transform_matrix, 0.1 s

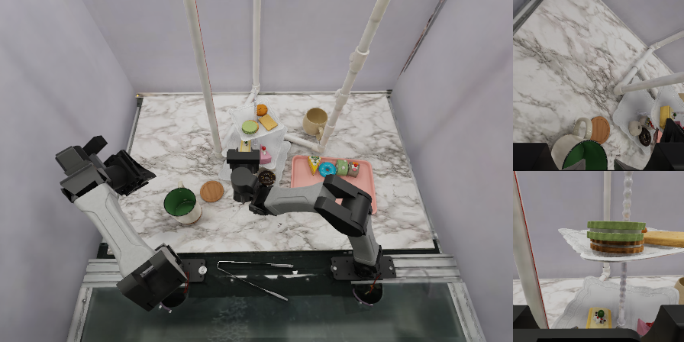R 352 73 169, 100 -2 -1, -2 -100 -2, 42. L 210 344 243, 68 -23 -69, 31 -77 56, 32. Camera -167 42 961, 49 -1 -87, -1 -100 0
right matrix: 0.006 -0.016 1.000 0.352 -0.024 -1.000 -0.016 0.073 1.000 -0.024 -0.006 0.169; gripper: 0.042
left matrix: 0.662 0.309 0.683 0.210 0.595 -0.770 -0.228 0.344 0.456 0.558 -0.694 0.243; gripper: 0.032

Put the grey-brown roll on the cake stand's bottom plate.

right matrix: -0.004 -0.019 1.000 0.323 -0.097 -0.995 -0.020 0.068 0.995 -0.097 0.002 0.212
left matrix: 0.662 0.307 0.684 0.211 0.594 -0.772 -0.228 0.344 0.458 0.557 -0.693 0.243
